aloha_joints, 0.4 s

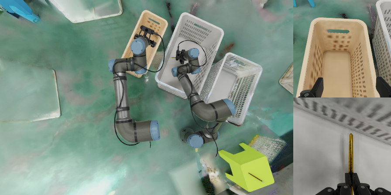R joints -64 -128 -84 -49 91 -72, 721 -69 58, 15 12 -98, 98 12 17, 8. L joints -74 -98 -84 -58 75 25, 695 263 398, 54 -14 -83, -24 -97 1, 87. Camera 258 250 1434, 3 -5 -100, 17 -98 6
[-1.296, -1.716, -1.472, -1.020, 1.308, 0.435, 0.99, -1.113, -2.226, -1.460, -0.856, 1.593, -1.248, 0.09]

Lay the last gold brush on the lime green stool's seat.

[-1.296, -1.716, -1.472, -1.020, 1.308, 0.435, 1.00, -1.114, -2.102, -1.303, -1.130, 1.593, -1.249, 0.00]
